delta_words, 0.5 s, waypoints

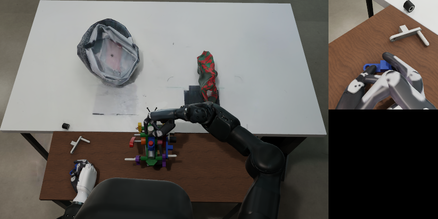R -48 932 419, -68 25 -68, -71 -1 70, 9, tips -73 97 149, -80 131 160, -83 101 130, -110 121 131, -96 103 84. L -317 1083 356, -50 70 51, 70 -2 71, 26, tips 65 98 154, 69 146 160, 74 111 130, 101 133 132, 88 112 84. Camera 1102, 1 87 49, 100 -1 0

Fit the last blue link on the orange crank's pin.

R right 1 away 1 tipnear 1 open 12t500497501i500501500r500500500 L down 1 tipaway 0 open 5t500501500m500500500
